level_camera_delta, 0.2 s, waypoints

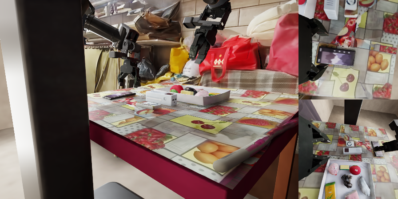R 188 8 807, -40 90 -16, 62 40 68, 45. L -109 157 993, -10 98 -14, -79 1 61, 93. Camera 203, 0 21 98, 100 0 0

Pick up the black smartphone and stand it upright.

R501498502498499500501 L497502508500505500501
